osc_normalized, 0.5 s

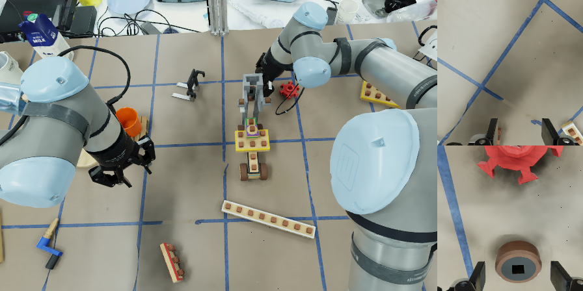R 731 -109 32, 1 38 -93, -100 3 0, 69. L 385 192 201, -12 -8 -99, 58 -82 -1, 49. Camera 177 -20 802, 42 4 -91, -2 -100 -5

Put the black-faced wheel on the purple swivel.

[-0.001, 0.016, -0.036, 0.000, 0.000, 0.000, -0.58, 0.000, 0.000, 0.000, 0.000, 0.000, 0.000, -0.12]
